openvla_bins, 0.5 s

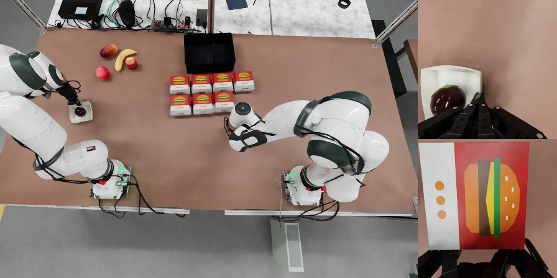R 143 -29 1185, 0 29 96, 56 79 -24, 60. L -793 -215 1209, 1 46 89, -25 -86 45, 3. Camera 1133, 1 -30 -95

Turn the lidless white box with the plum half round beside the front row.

165 103 136 128 129 129 172 159 123 123 128 140 167 0
